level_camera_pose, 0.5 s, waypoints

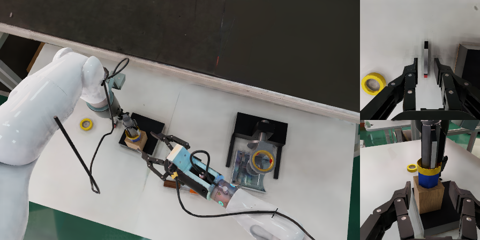R -94 796 228, -78 27 57, 59 -1 81, 56. L -215 903 346, -4 99 15, 96 8 -27, 25. Camera 931, 0 94 35, 100 0 0
R476699307422527557559499581056 L446726337496599515596508473025

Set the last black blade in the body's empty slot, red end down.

R477699307422527557559499581056 L446729337496599515596508473024
